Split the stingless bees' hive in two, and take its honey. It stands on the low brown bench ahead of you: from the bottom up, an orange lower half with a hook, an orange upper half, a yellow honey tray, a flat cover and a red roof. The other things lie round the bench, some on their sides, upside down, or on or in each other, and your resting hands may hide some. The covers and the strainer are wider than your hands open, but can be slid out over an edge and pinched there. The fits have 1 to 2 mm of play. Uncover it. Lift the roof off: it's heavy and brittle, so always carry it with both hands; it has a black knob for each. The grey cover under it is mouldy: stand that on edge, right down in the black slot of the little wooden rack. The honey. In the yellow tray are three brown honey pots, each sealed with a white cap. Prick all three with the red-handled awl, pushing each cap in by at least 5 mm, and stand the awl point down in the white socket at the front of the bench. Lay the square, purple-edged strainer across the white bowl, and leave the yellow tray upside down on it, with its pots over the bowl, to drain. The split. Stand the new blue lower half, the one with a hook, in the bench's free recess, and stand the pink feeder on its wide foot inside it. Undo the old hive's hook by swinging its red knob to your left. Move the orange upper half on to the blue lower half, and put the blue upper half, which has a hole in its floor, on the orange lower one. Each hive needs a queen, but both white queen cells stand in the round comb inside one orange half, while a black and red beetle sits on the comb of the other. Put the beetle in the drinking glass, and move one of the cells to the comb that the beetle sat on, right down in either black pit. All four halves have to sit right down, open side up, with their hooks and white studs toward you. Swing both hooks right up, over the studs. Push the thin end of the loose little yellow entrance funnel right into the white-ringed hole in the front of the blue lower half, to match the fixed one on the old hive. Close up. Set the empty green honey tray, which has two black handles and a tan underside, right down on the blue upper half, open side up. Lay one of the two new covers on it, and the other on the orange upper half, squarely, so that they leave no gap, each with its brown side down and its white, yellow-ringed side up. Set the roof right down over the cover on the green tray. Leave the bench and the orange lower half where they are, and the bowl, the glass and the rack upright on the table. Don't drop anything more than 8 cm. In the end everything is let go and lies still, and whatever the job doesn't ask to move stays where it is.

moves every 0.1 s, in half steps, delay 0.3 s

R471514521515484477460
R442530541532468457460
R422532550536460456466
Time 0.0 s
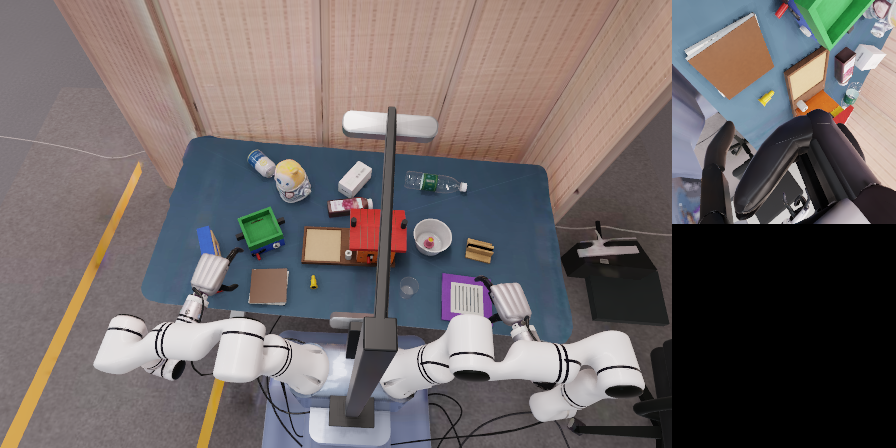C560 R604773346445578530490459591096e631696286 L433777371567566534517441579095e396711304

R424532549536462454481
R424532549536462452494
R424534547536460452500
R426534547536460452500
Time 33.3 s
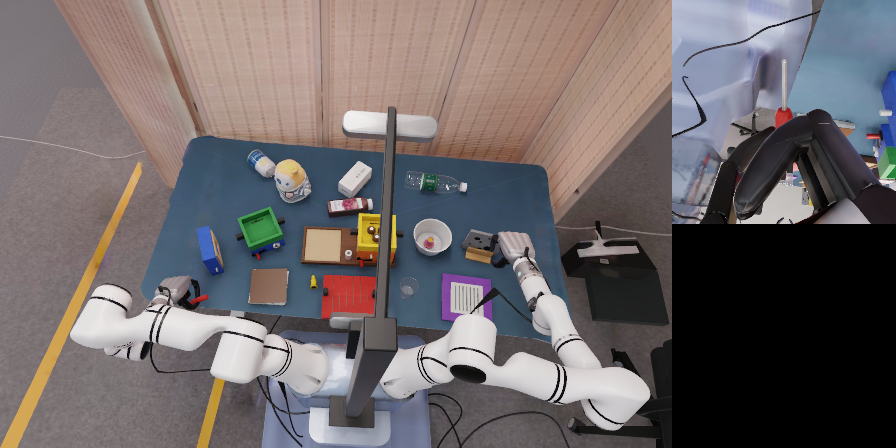C560 R619773380459590514506488599028e628702273 L403798355563578495492512599013e398686311

L614452545504512466491
L616452545504512466491
L616452547506510464491
L620454545506510462491
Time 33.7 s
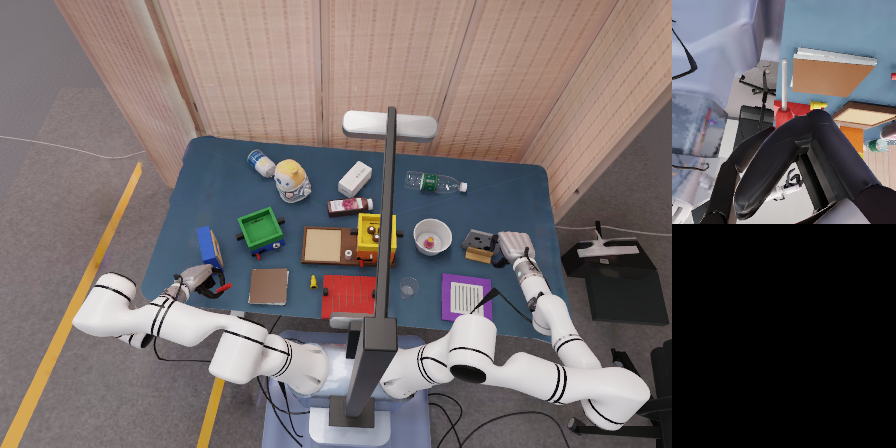C560 R619773380459590514506488599028e628702273 L423790361580559491502513599013e399684316

L620454545504512464491
L622456547504510466491
L622460547505508468491
L622466549505504470491
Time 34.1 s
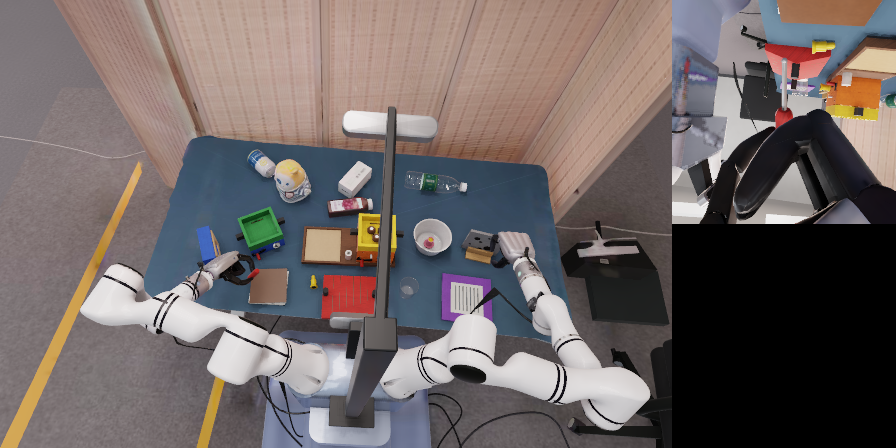C560 R619773380459590514506488599028e628702273 L446781369592536487509511599013e401686322

L622470553505502476491
L623474555505500478491
L623476555505500478491
L623478555503500480491
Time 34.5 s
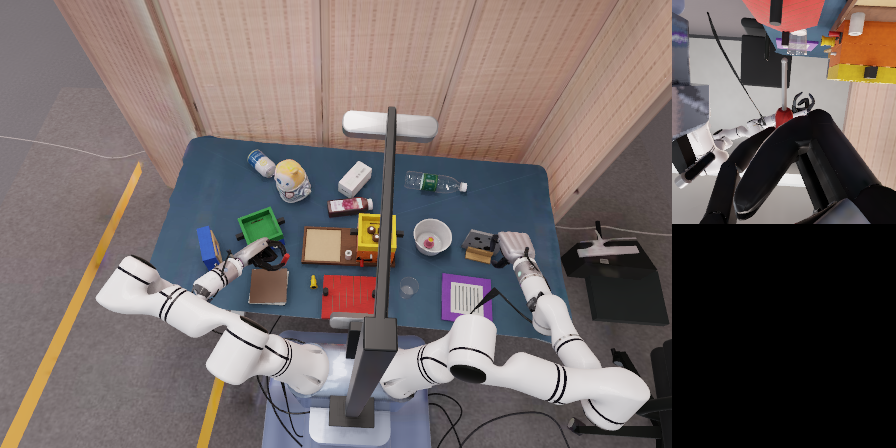C560 R619773380459590514506488599028e628702273 L470776378597516485514508599013e403693329

L623478557505498482491
L623478559505496484491
L621480559505496484491
L621480559505496484491
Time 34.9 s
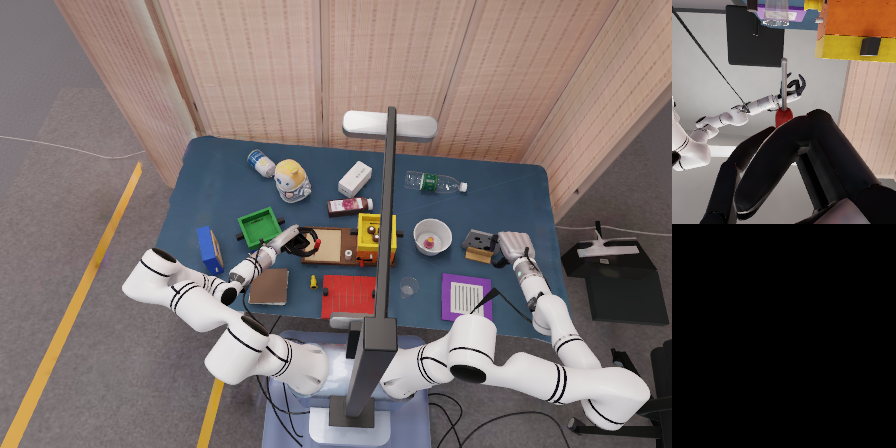C560 R619773380459590514506488599028e628702273 L493773388599504487513505599013e409703338

L621482561505496484491
L621480561507496484491
L619482561507494486491
L600484552506494490491
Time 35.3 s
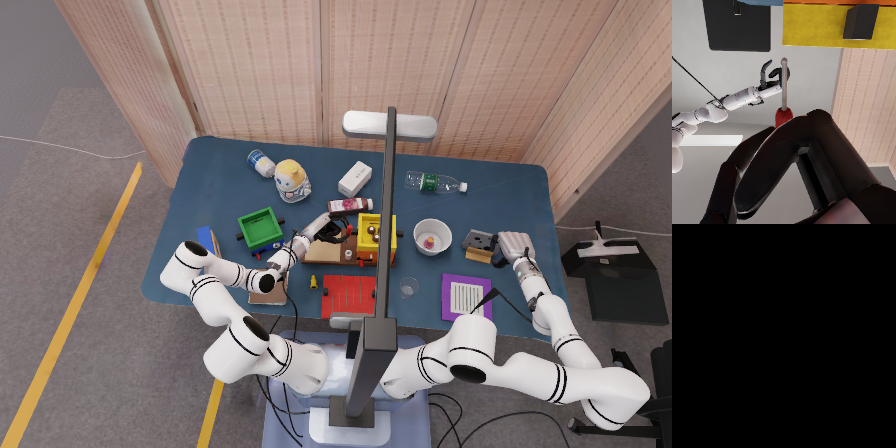C560 R619773380459590514506488599028e628702273 L517772399599494490510503599013e422715348

L582486542506496492491
L543508528506498494491
L515530513
L500524508
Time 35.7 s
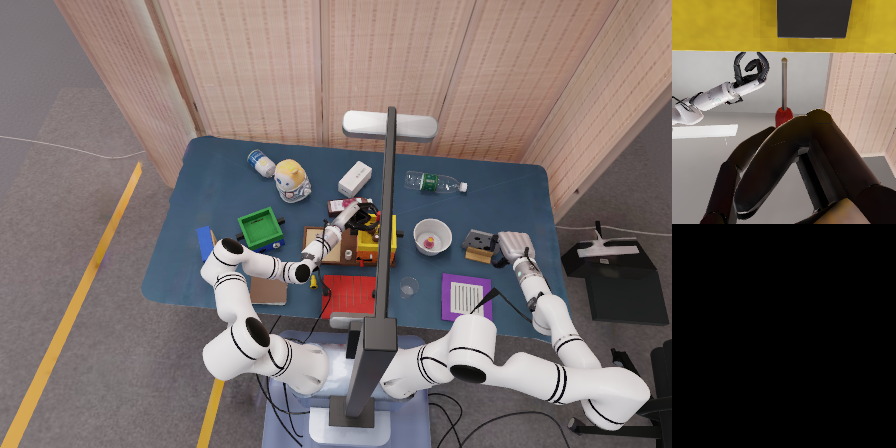C560 R619773380459590514506488599028e628702273 L538770409599486493507501600013e439724354

L498506506
L498492508
L498490508
L498490508
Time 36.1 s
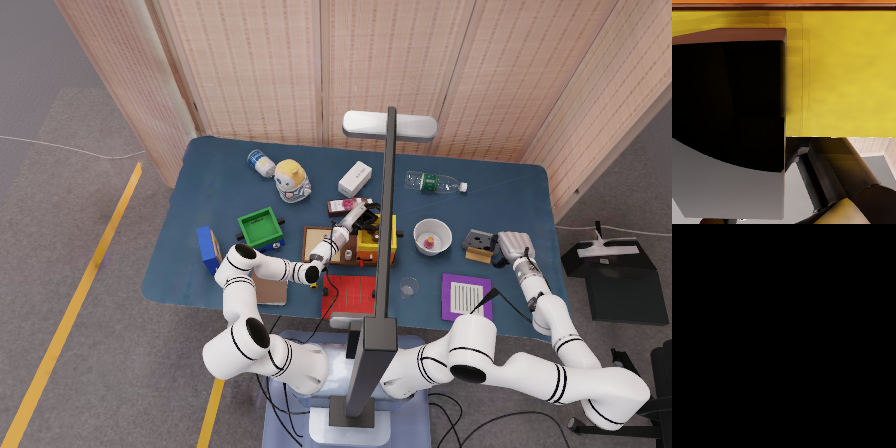C560 R619773380459590514506488599028e628702273 L542775411598484493507500600013e445729353

L498492506
L498494504
L500496502
hold
hold
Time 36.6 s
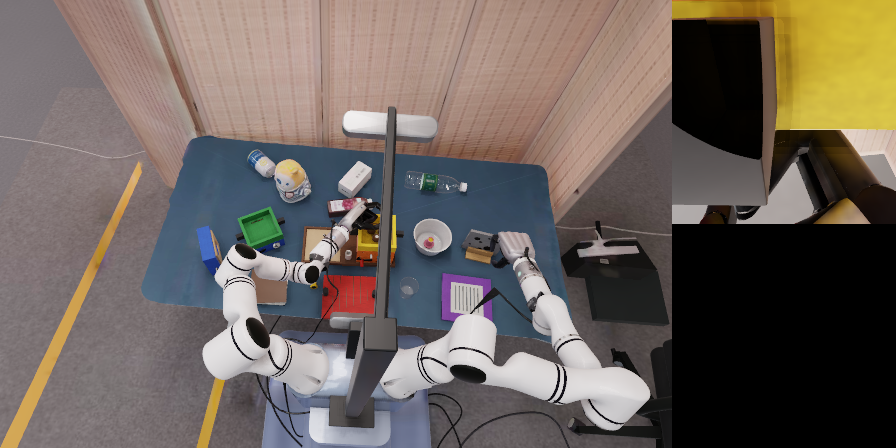C560 R619773380459590514506488599028e628702273 L542774411598484493507499600013e445729353

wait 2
L500504502496498504491
L498508504494496506491
L500512502
L502518498
L502524496
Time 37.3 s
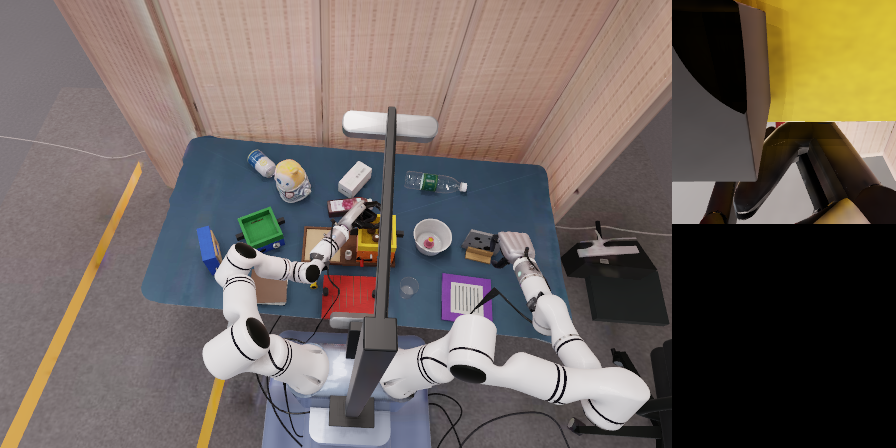C560 R619773380459590514506488599028e628702273 L542775412599486495505499600013e445729354

L502528496
L500520496
L500514494
L498490496
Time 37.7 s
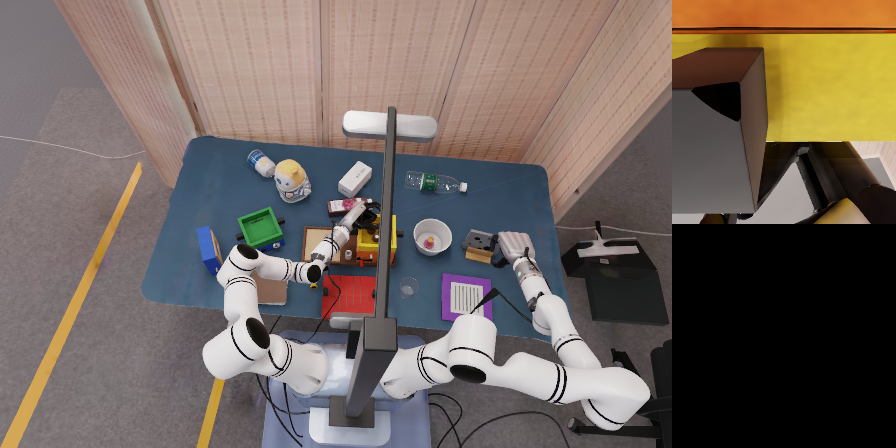C560 R619773380459590514506488599028e628702273 L542777413599486495505500600013e446729354

L498472496
L489476486
L483492473
L476506465
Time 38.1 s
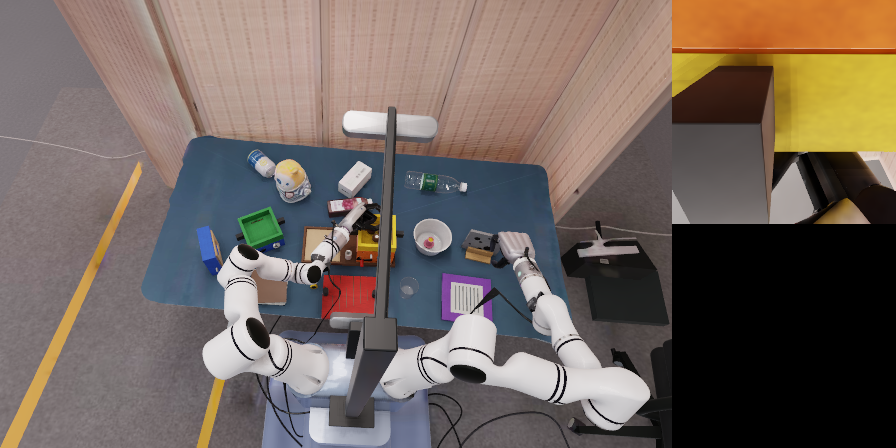C560 R619773380459590514506488599028e628702273 L542777412599487495505501600013e446730353

L474506465
L483512479
L492520492
L498526498
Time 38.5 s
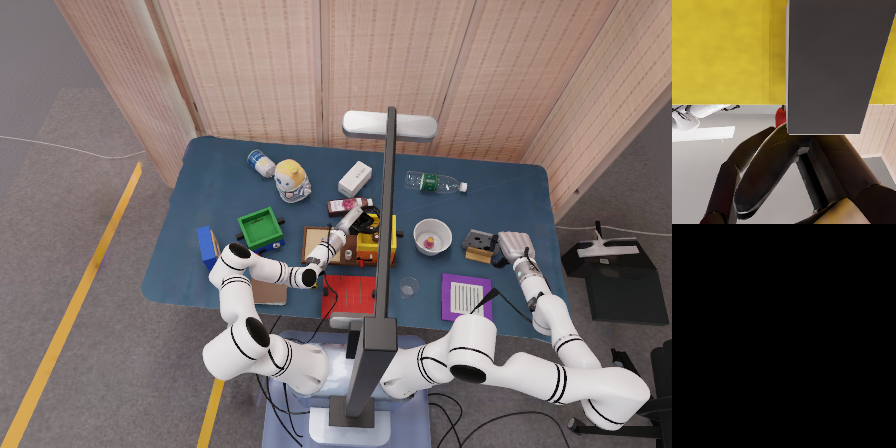C560 R619773380459590514506488599028e628702273 L539774407599487495505500600013e442728353

L500528496
L500520496
L498516494
L498498494
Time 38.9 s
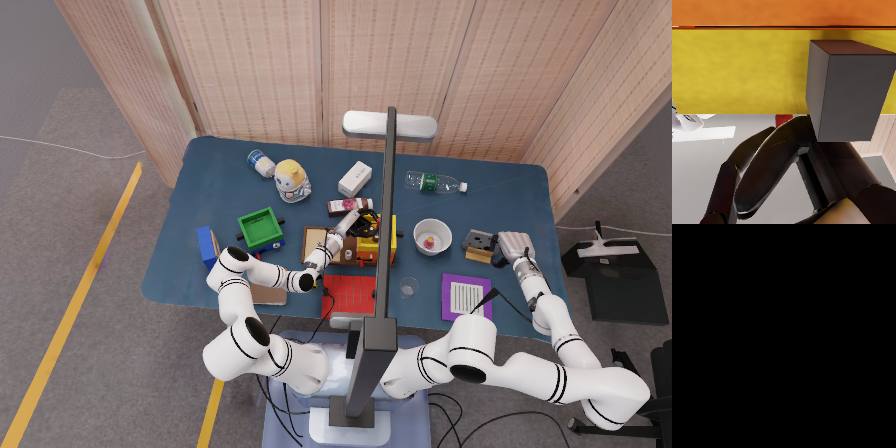C560 R619773380459590514506488599028e628702273 L538777406599486495505500600013e440730352

L498480494
L492482510
L487492527
L480504535
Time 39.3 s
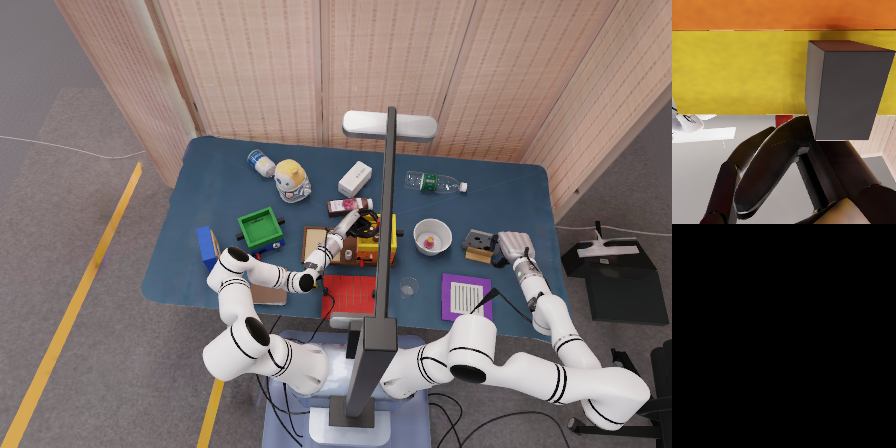C560 R619773380459590514506488599028e628702273 L537776406599487495505500600013e440730352

L480504535
L489510521
L496518506
L502524496
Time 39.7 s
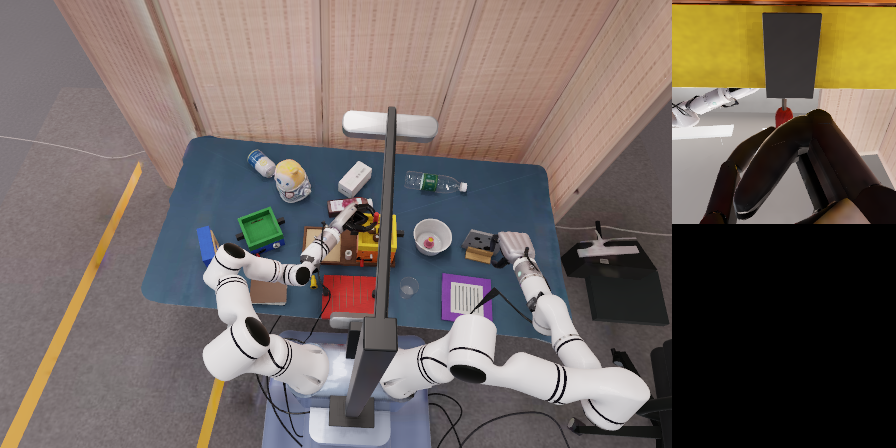C560 R619773380459590514506488599028e628702273 L534775411599486495505501600013e439727353

L502528494
L500520496
L500514496
L500492496
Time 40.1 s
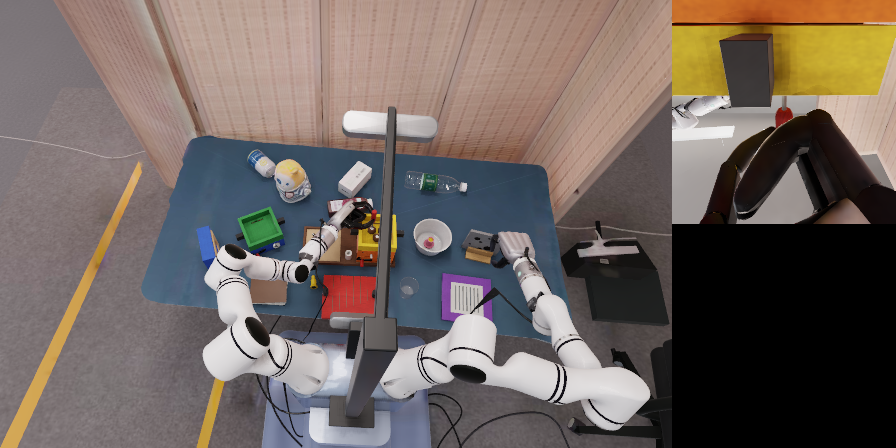C560 R619773380459590514506488599028e628702273 L534777413599486495505500600013e439728352

L500474494
L500476498
L500488500
hold
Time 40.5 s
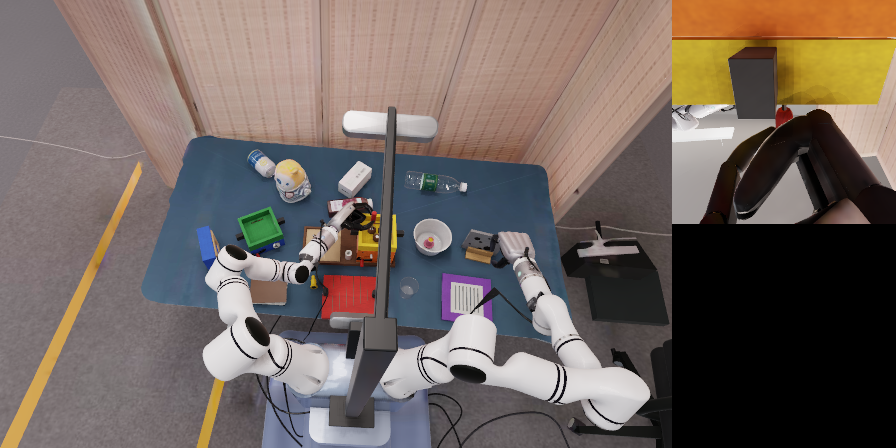C560 R619773380459590514506488599028e628702273 L534777413599487495505501600013e440728352

hold
hold
hold
L500482498
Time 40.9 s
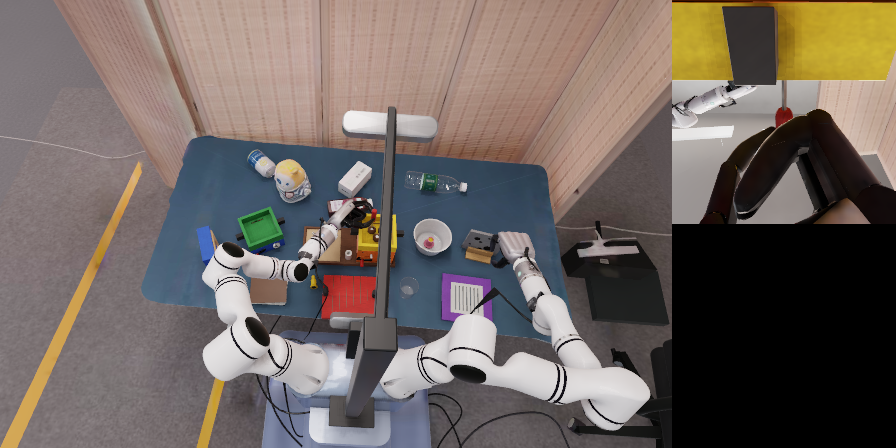C560 R619773380459590514506488599029e628702273 L534774413599487495505501600013e438726353

L500462498
L479468483
L455486468
L432506453498496502491
L424508447
L438520457
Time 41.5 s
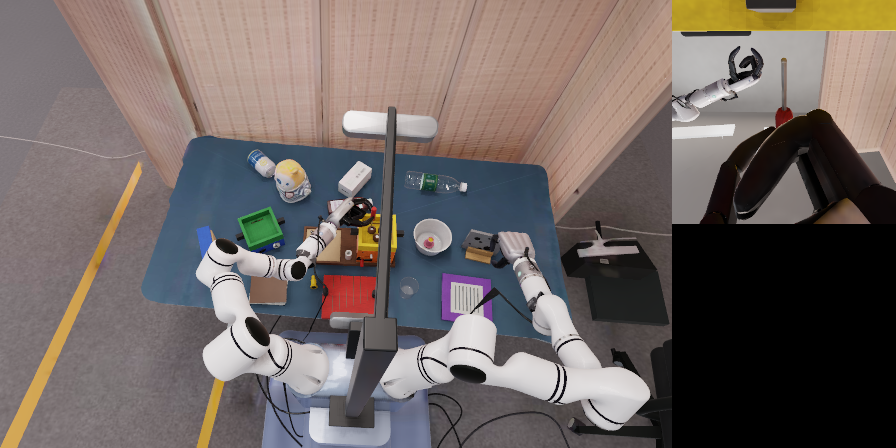C560 R619773380459590514506488599029e628702273 L531769410599486495505500600013e434722353

L453534470
L471558479500498500491
L481580487
L492582490500498502491
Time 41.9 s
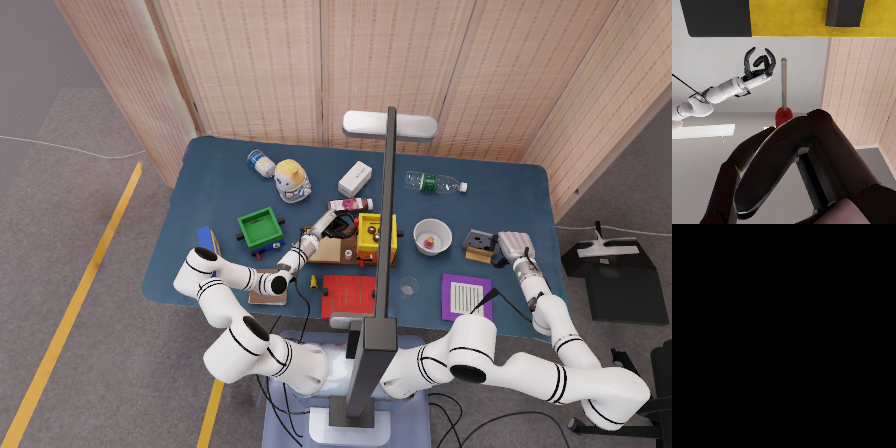C560 R619773380459590514506488599029e628702273 L519771401599487496504501600013e424723347

L496574496
L500556498
L500548496
L500526496
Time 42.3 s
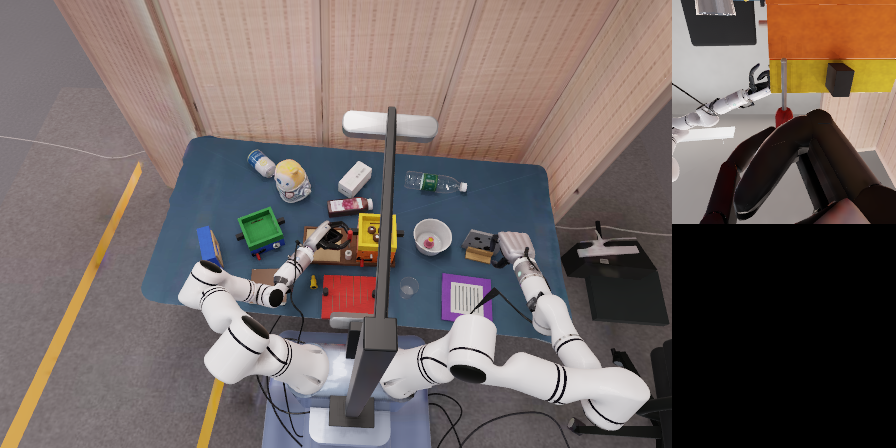C560 R619773380459590514506488599029e628702273 L515785400599487497503500600013e426731343

L500512496
hold
hold
hold
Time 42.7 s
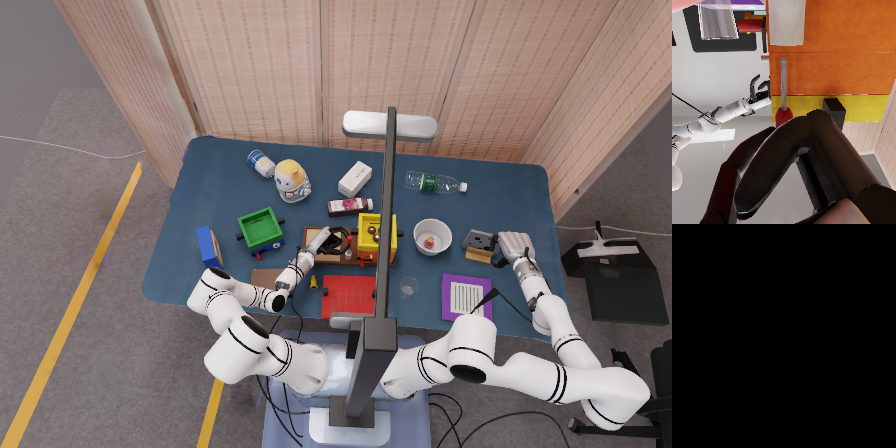C560 R619773380459590514506488599029e628702273 L515792399599487497503500600013e429737341

L500514498
L500526498498500498491
L500532498
L500532498
L502532496
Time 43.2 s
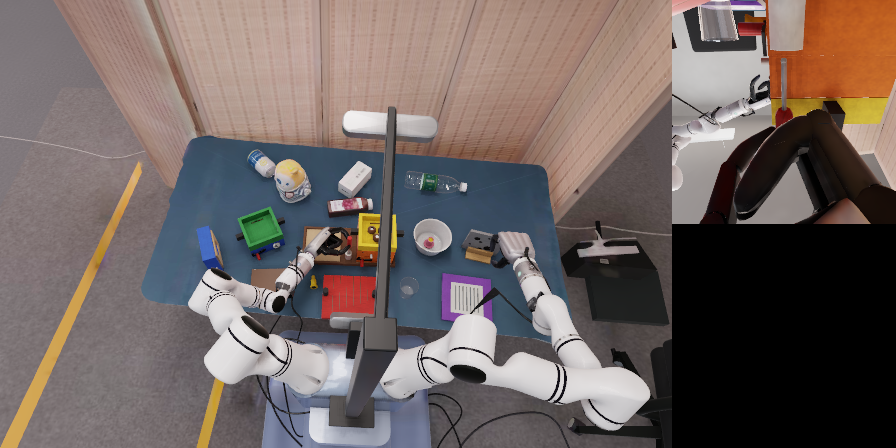C560 R619773380459590514506488599029e628702273 L515794399599487498503501600013e430738341

L502528496
L502524496
L502514496
L502512496
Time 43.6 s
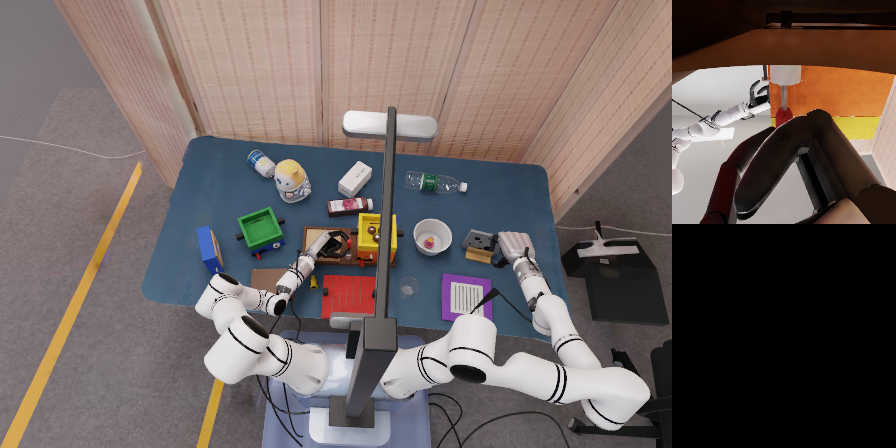C560 R619773380459590514506488599029e628702273 L515799400599486498502501600013e433741339

L502516496
L502518496
L502518496
L502514496
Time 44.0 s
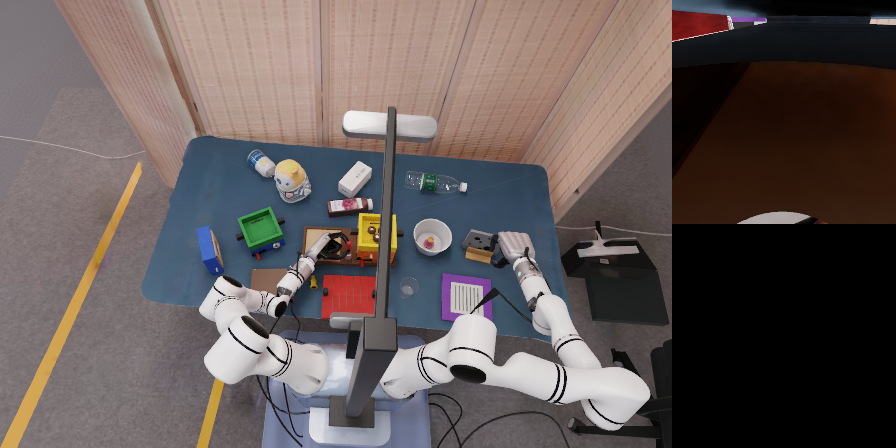C560 R619773380459590514506488599029e628702273 L515802400599486498502501600013e435743339

L502508496500502502531
L502504496500502502531
L502504498500502500518
L502502500500500500506
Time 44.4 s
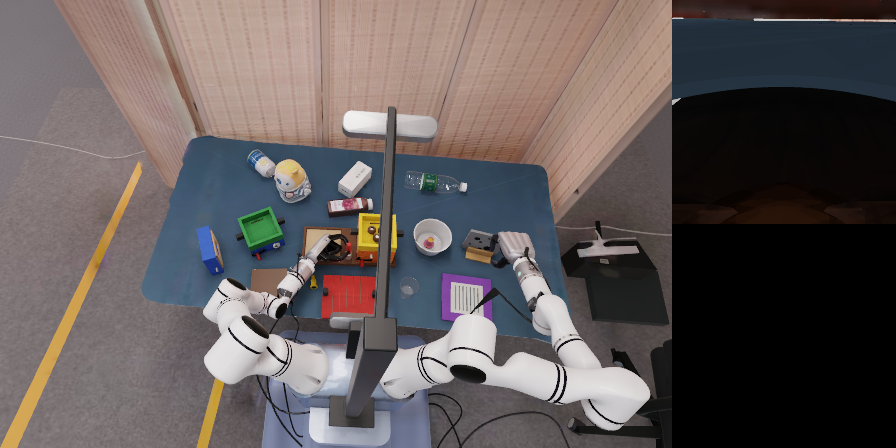C560 R619773380459590514506488599029e628702273 L515804399599486498502501600015e437745338

hold
hold
hold
hold
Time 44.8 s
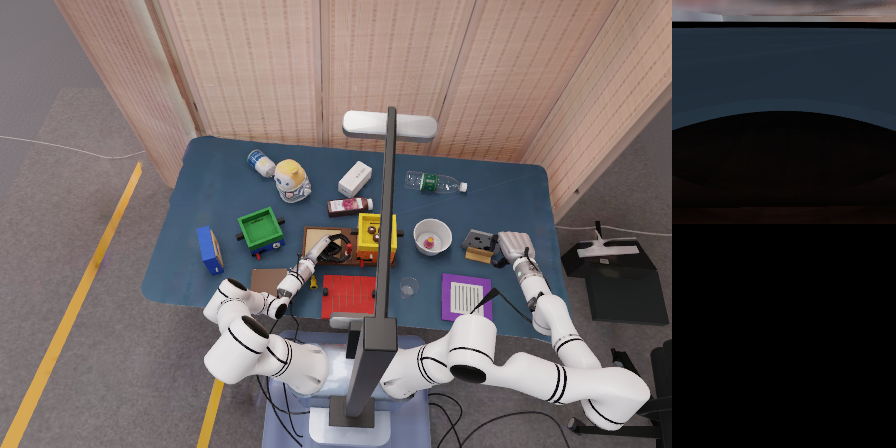C560 R619773380459590514506488599029e628702273 L515805399599487497503500600033e437745338

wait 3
L498480500500504500500
L498460502502506502500
L496470506502502502463
L498488502500500500463
L500500498500500500491
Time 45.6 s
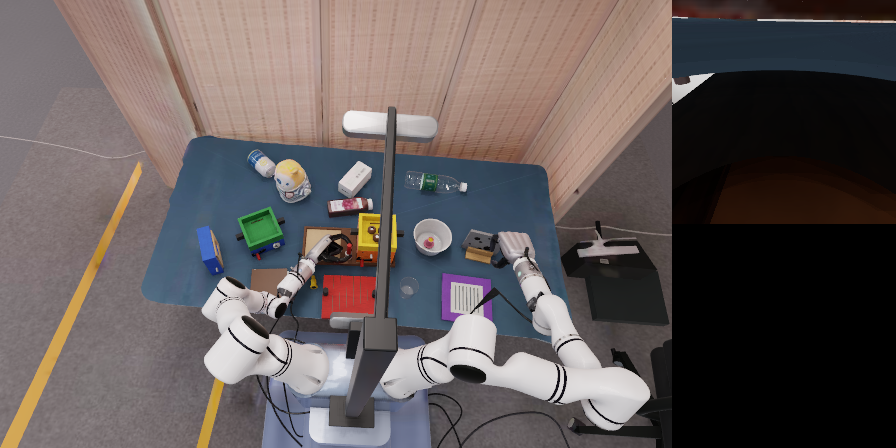C560 R619773380459590514506488599029e628702273 L516803399599487496504501600033e436744338

L498502500500500500491
L498502500500500500491
hold
hold
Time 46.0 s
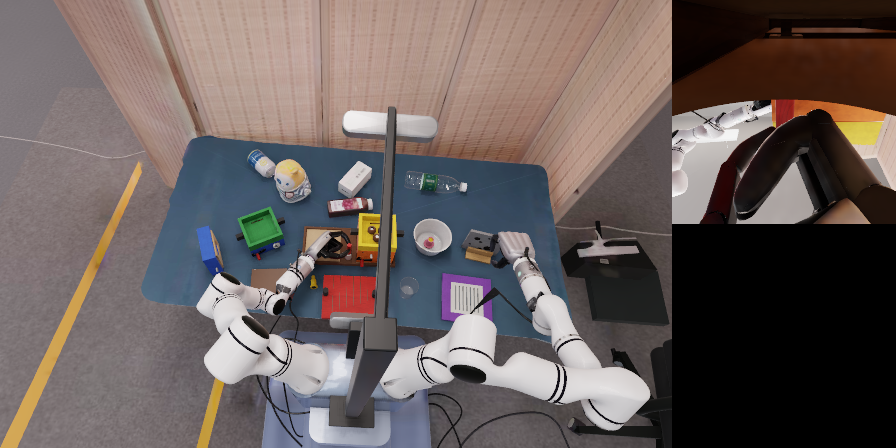C560 R619773380459590514506488599029e628702273 L515800399599487495505500600014e434741340

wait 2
L500474498
L500448498
L498432502
L498432504
L502426506
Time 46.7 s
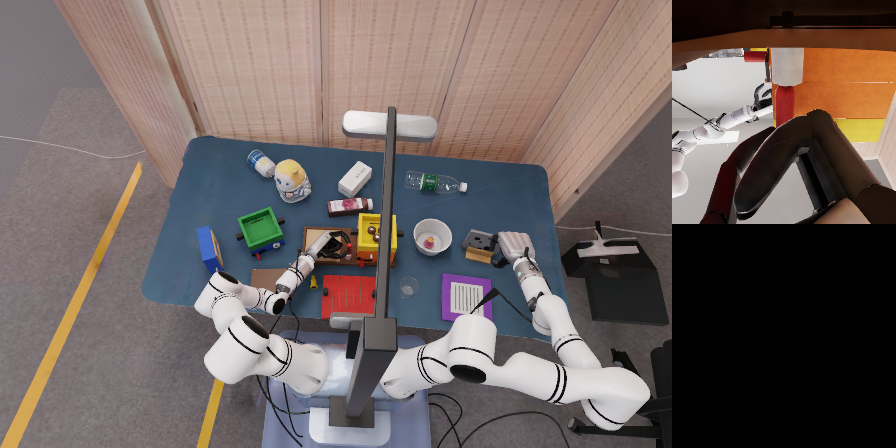C560 R619773380459590514506488599029e628702273 L516797399599488495505500600014e432739341

L506418506
L514400505
L520390507498502498491
L532408509
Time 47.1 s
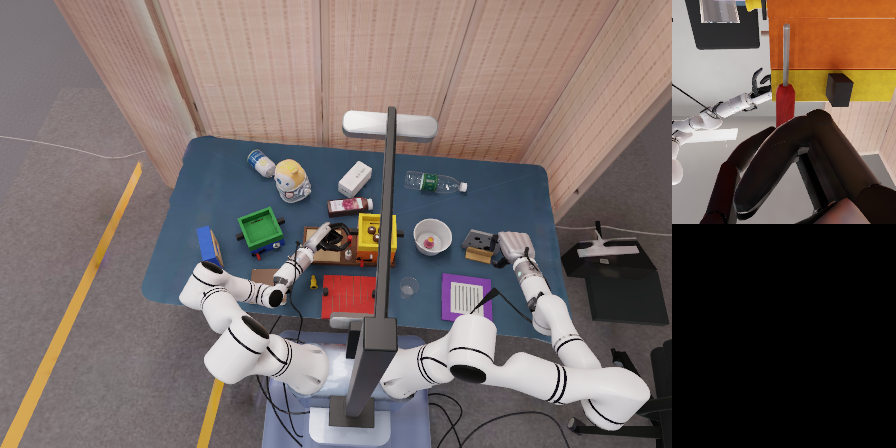C560 R619773380459590514506488599029e628702273 L516784399599488495505500600014e425730343

L542434510
L561468515
L575484523500500496491
L579504521
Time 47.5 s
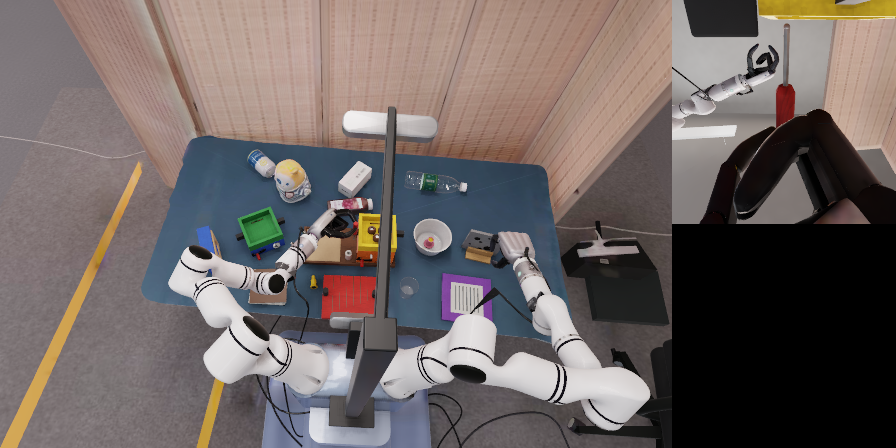C560 R619773380459590514506488599029e628702273 L520766401599488495505501600014e423719348

L575512519
L542522510
L516524501
L502518500
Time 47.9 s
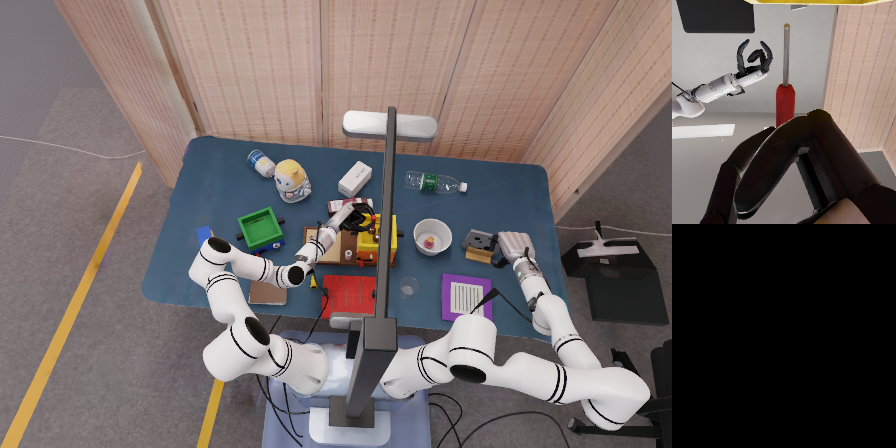C560 R619773380459590514506488599029e628702273 L534765405599487495505501600014e433720353

L500508500
hold
hold
L500506498
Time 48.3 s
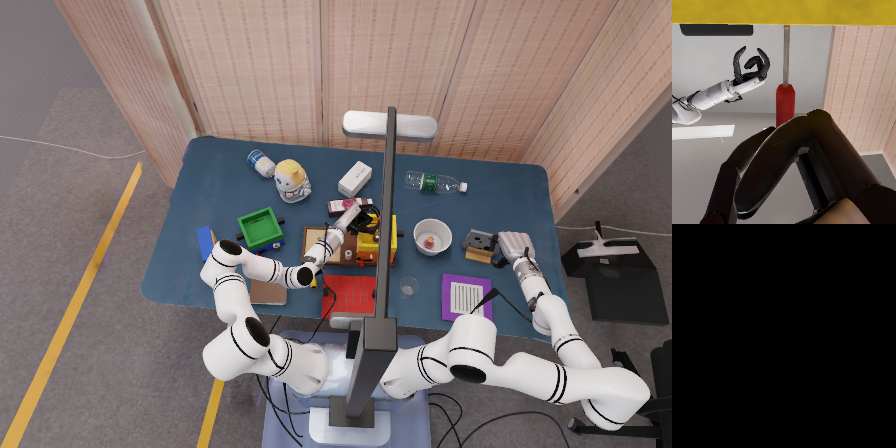C560 R619773380459590514506488599029e628702273 L538768406599487495505501600014e437724353

L500512498498500500491
L500518498
L500520500
L500522500
L500522500
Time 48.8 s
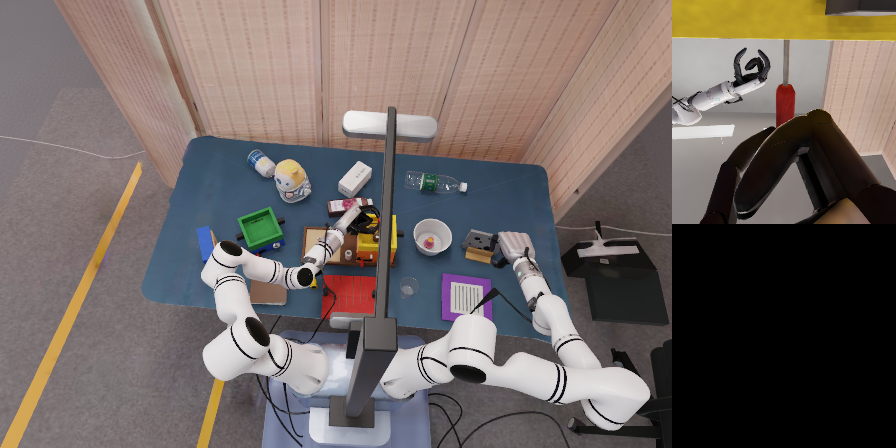C560 R619773380459590514506488599029e628702273 L538770405599486495505502600014e438725353

L500514498
L500506498
L500476500
L500450500
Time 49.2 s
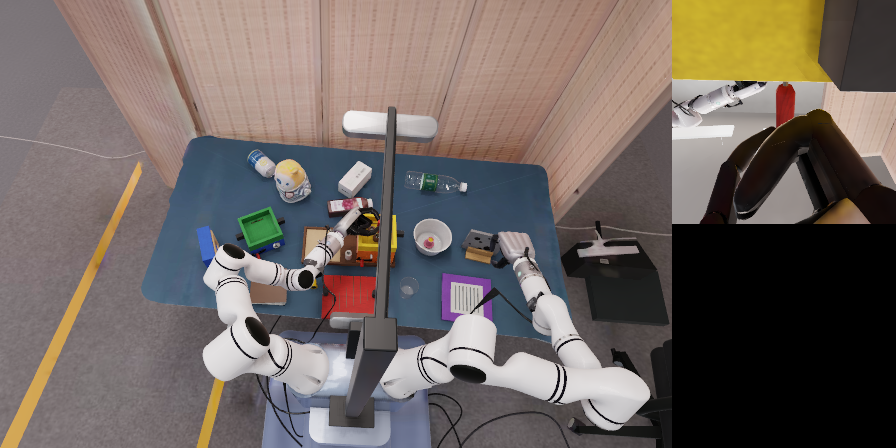C560 R619773380459590514506488599029e628702273 L538773406599486495505502600014e439727352

L502454502
L502478502
L500496502
hold
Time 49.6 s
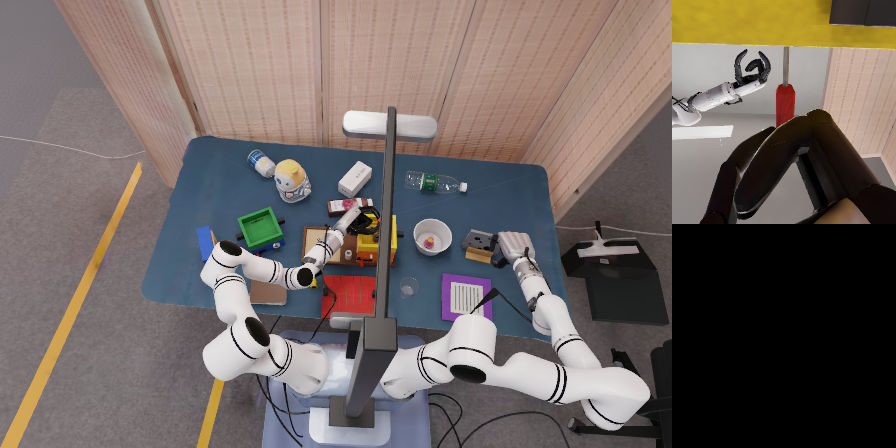C560 R619773380459590514506488599029e628702273 L538769405599487495505502600014e437724353

hold
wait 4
L491502514
L481506531
L476514537
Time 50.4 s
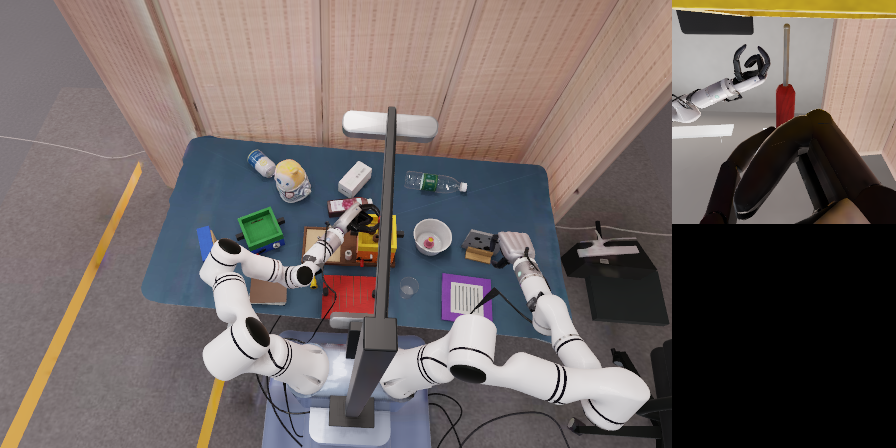C560 R619773380459590514506488599029e628702273 L538767405599487495505502600014e437723354

L477520533
L487522517
L496522502
L500524496
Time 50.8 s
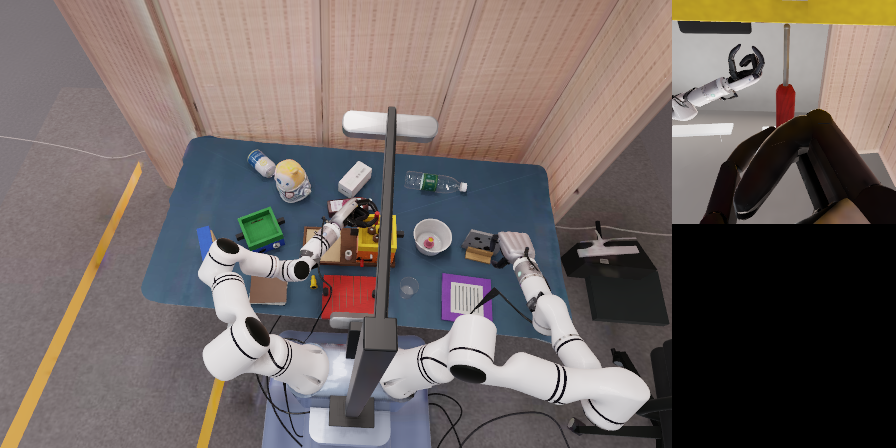C560 R619773380459590514506488599029e628702273 L535768411599486495505502600014e436723353

L500524496
L500518498
L500510496
L500486496
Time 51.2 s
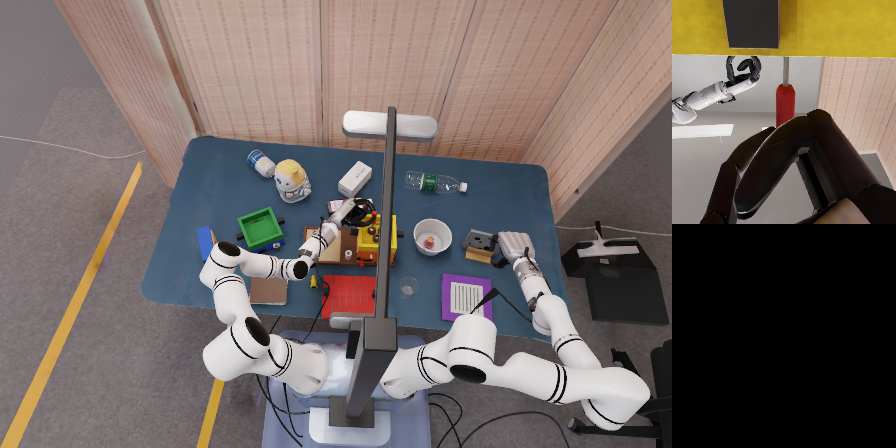C560 R619773380459590514506488599029e628702273 L534772412599486495505502600014e437725353

L500464496
L500468500
L500486500
hold
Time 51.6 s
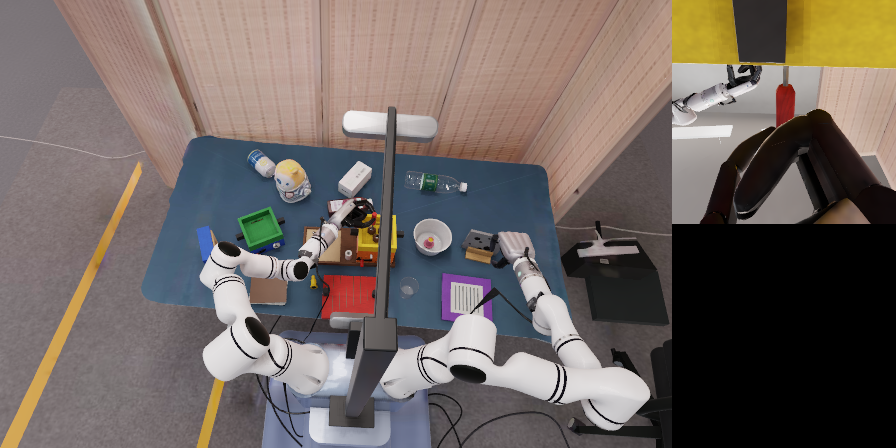C560 R619773380459590514506488599029e628702273 L534771412599487495505502600014e437725353

hold
L498486500
L498472500
L479466485500494500491
L459470470500488500491
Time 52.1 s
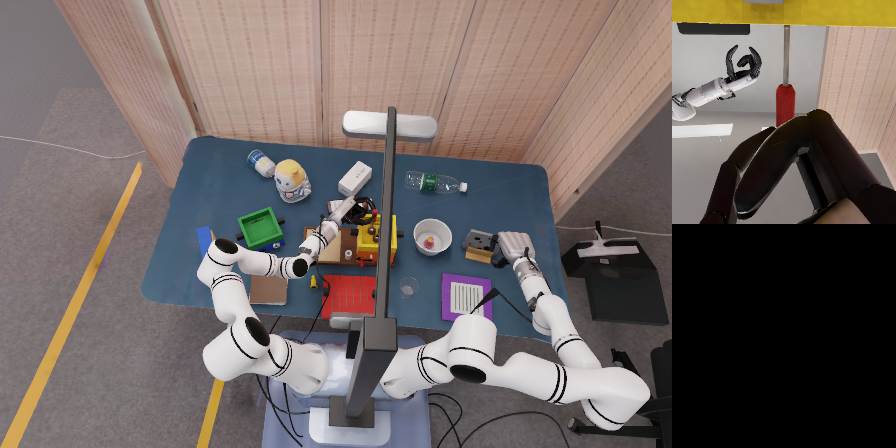C560 R619773380459590514506488599029e628702273 L534768412599487495505502600014e435722353

L446488462498484498491
L444502462498484498491
L452524466498484500491
L459540472498486500491
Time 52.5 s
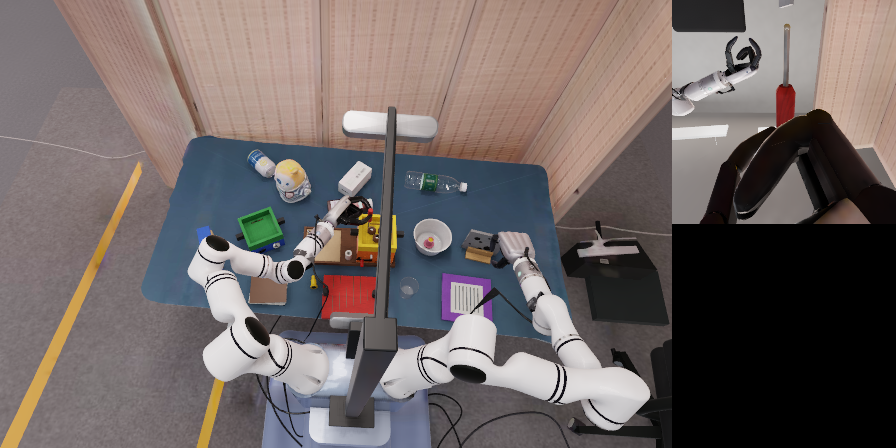C560 R619773380459590514506488599029e628702273 L529762408599487500500502600014e431719353

L469570473498484500491
L473592477498480500491
L481588481498480500491
L485572485498484500491
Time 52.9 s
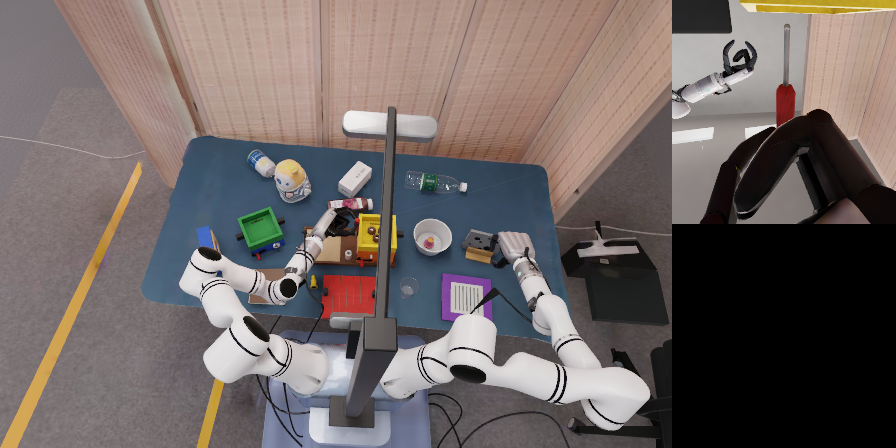C560 R619773380459590514506488599029e628702273 L519767402598487511489502599014e427725347

L494554490498492500491
L498546494
L500524496
L502510496
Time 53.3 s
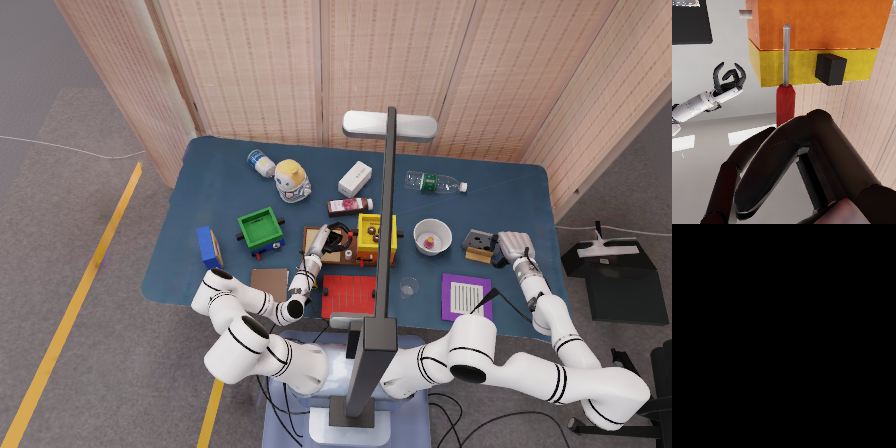C560 R619773380459590514506488599029e628702273 L516783400596487523477503597014e431738341

hold
hold
hold
hold
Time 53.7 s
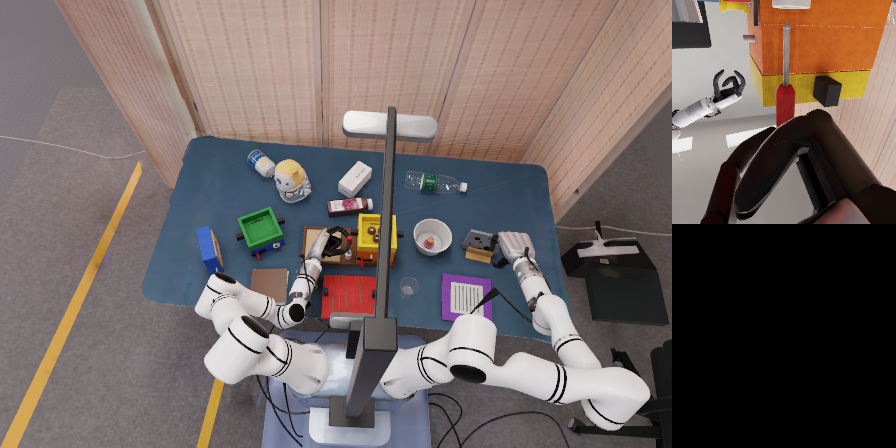C560 R619773380459590514506488599029e628702273 L515787399596488524477503597014e432741339

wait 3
L498514500
L498526500
L498532500
L500530500
L500532498
L500526498
L500522498
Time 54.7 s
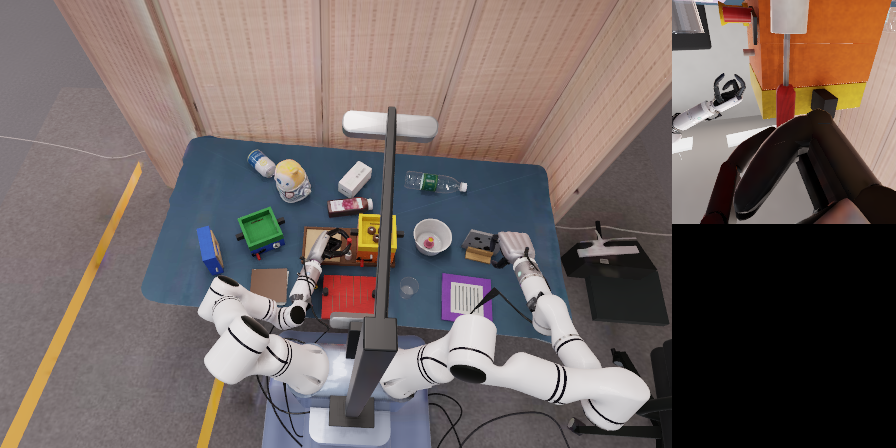C560 R619773380459590514506488599029e628702273 L515791400596487524477503597014e434743338

L500514498
L500512498
L500516498
L500518498
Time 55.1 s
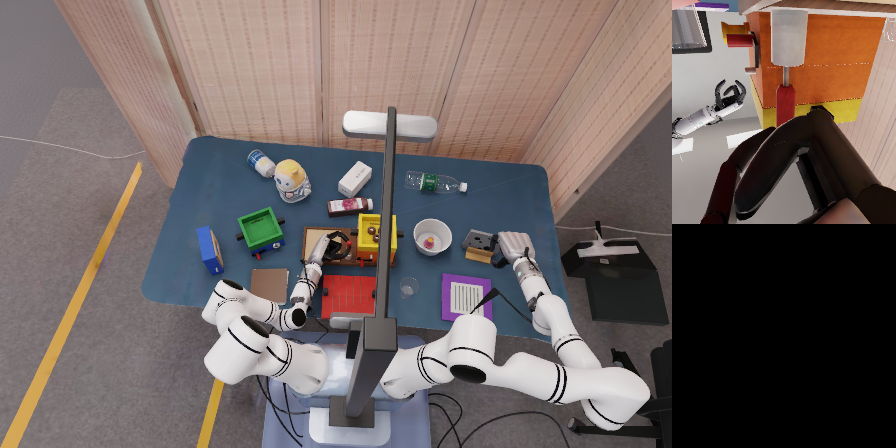C560 R619773380459590514506488599029e628702273 L515795399596487524477503597014e436745337

L500518498
L500512498
L500506498500500500531e510500506
L500504498500500498531e508498508
